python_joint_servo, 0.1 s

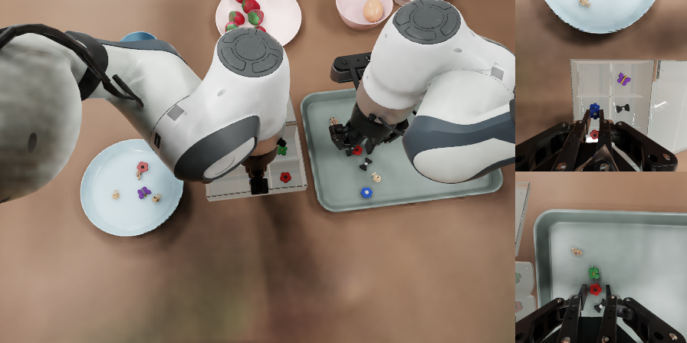R joints 25 30 15 -124 -17 153 51, 416 -152 19, 0 0 -100, 3 -100 0, 35. L joints -44 33 -8 -113 9 145 -147, 382 48 41, 0 0 -100, 100 -1 0, 18. Camera 110 74 750, 36 -4 -93, -13 -99 -1
right.servo_j([0.433, 0.521, 0.270, -2.163, -0.305, 2.664, 0.895])
right.gripper.move(0.035)
left.servo_j([-0.762, 0.577, -0.145, -1.971, 0.149, 2.530, -2.569])
left.gripper.move(0.018)

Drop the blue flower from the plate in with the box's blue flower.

right.gripper.move(0.000)
left.servo_j([-0.762, 0.577, -0.144, -1.971, 0.148, 2.530, -2.569])
left.gripper.move(0.033)
